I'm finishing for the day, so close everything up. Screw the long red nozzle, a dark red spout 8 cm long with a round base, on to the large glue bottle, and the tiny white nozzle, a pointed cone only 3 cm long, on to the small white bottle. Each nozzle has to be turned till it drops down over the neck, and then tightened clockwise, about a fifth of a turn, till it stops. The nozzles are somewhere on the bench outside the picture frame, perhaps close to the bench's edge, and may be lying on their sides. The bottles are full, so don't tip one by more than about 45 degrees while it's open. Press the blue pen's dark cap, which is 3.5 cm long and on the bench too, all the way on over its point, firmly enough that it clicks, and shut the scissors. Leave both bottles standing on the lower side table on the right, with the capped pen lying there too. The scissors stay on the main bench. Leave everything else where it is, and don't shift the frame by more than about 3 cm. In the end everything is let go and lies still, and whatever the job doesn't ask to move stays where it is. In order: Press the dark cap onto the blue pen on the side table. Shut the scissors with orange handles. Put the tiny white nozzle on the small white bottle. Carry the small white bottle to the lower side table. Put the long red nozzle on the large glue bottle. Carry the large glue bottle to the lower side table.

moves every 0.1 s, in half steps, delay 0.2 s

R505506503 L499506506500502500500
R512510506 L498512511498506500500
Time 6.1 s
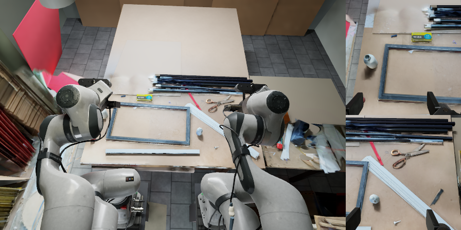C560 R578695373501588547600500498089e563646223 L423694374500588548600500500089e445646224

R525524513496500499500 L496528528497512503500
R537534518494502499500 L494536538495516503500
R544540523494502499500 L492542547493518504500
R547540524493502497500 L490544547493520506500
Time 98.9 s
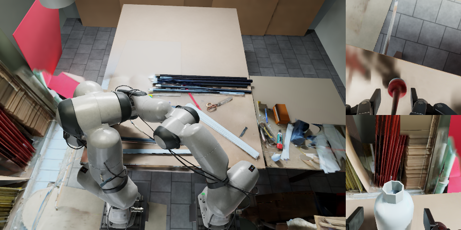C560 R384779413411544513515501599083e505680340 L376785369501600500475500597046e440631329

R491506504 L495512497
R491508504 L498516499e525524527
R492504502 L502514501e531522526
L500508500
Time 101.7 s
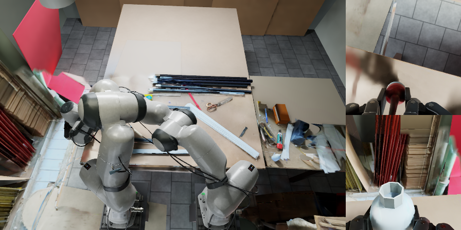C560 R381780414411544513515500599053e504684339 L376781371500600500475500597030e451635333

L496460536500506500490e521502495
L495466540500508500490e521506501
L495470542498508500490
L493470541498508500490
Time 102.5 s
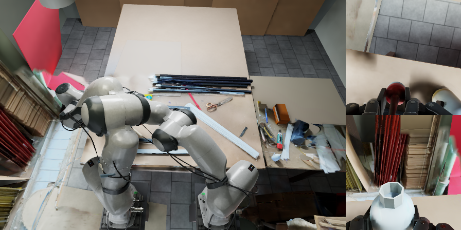C560 R381780414411544513515500599053e504684339 L374766388500600500486500599030e455634331

L491470539500506498490
L491470543500506500490
L495472542498506500490
L497474540498506500490
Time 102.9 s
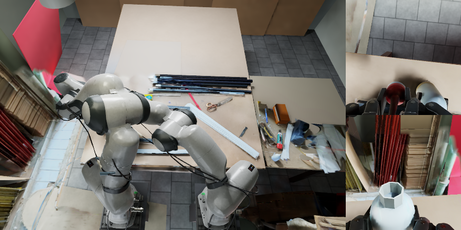C560 R381780414411544513515500599053e504684339 L373759398500600501492499600030e455635332

L503484538498506500490
L514492536e509514514
L528506531
L531512526
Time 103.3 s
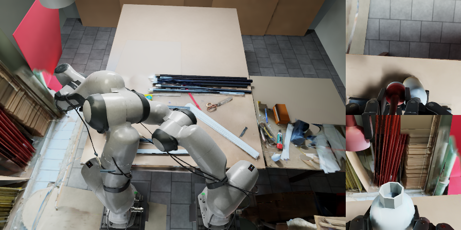C560 R381780414411544513515500599053e504684339 L375755406500600500496500600030e455637334

L526512516
L510506508
L508504506
L510508508
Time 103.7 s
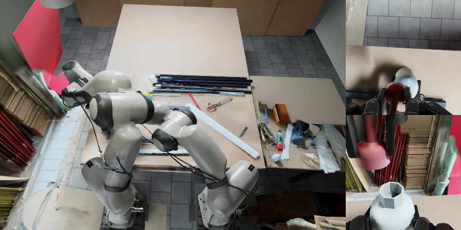C560 R381780414411544513515500599053e504684339 L380757411500600499496501600030e458639336

L511508510
L508506508
L507504504
L505504503
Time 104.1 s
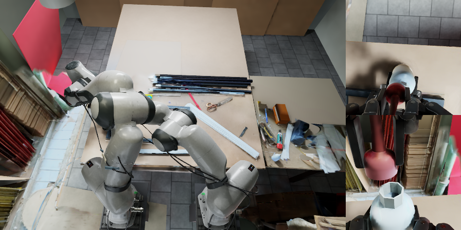C560 R381780414411544513515500599053e504684339 L383758412500600499496501600030e459640336

L505506503
L505506505
L503504503
hold
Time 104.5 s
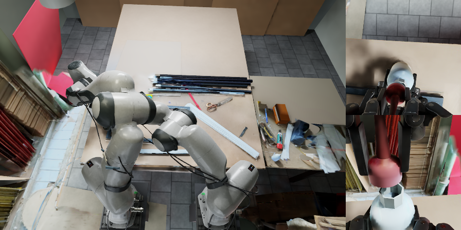C560 R381780414411544513515500599053e504684339 L385759413501600499496501600030e460640337

L496500499
L496500499
hold
hold
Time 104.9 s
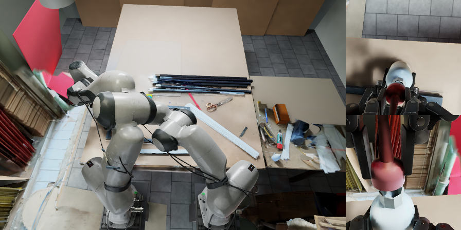C560 R381780414411544513515500599053e504684339 L385759413500600499496501600030e460641337

hold
L500506502
L501510504
L501514504
L499514504
L499512502
L499512502
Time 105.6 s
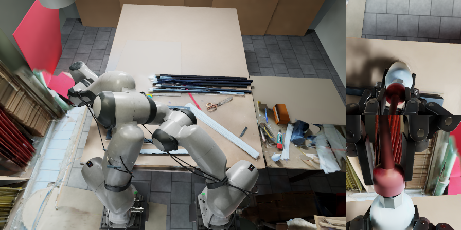C560 R381780414411544513515500599052e504684339 L385762414500600499495501600030e460641338

L500512502
L500514500
L498514500
L498512500
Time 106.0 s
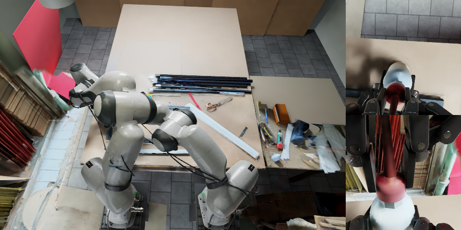C560 R381780414411544513515500599052e504684339 L385764414500600500495500600030e460642339

L498512500
L500512500
L500500500
hold
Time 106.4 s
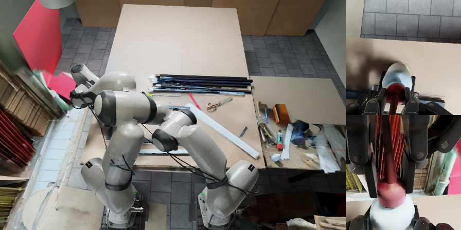C560 R381780414411544513515500599052e504684339 L385765414500600500496500600030e460643339

L500498500
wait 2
L502500500500528500490
L502504500500558500490
L500506500501566498490
L500508498501566498490
L500508498500566500490
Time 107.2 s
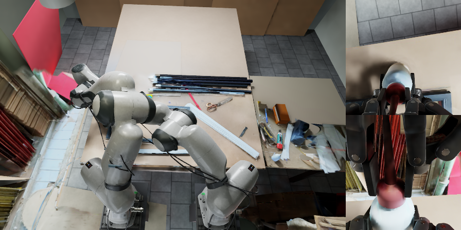C560 R381780414411544513515500599053e504684339 L385766414500600500530500596030e458642339

L502508500500566500490e492498500
L500508500500566500490e492500502
L500510500500564498490
L500512500500564500490
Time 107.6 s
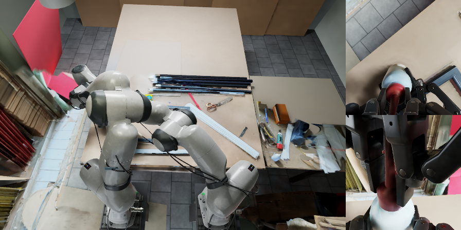C560 R381780414411544513515500599053e504684339 L385767414500600500572500569030e454640338

L500514500500566500490
L500510498502566500490
L500506498500566500490e500500502
L500502498500566500490e504502501
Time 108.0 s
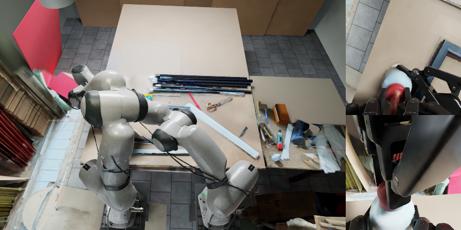C560 R382780414411545513515500599053e504684339 L385767414500600500597500526030e451638337

L502506500500566500490
L502506500500566500490
L500500500500500500490
L500500500500500500490
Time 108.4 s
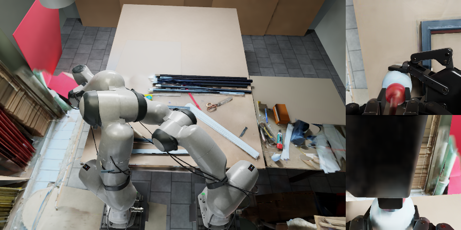C560 R381780414411544513515500599053e504684339 L385767414500600500597500476030e451638337

L502498500500518500490
L500498502500508500490
hold
L502500501500526500490
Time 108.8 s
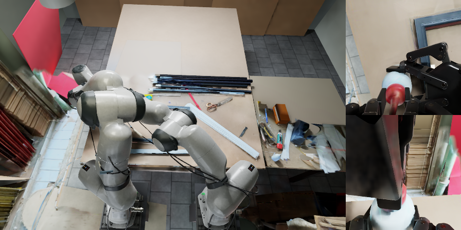C560 R381780414411544513515500599053e504684339 L385767414500600500597500476030e449637336

L502500500500552500490
L500498500500560498490
L500498498500558498490e502500500
L500500500500532500490e511504504
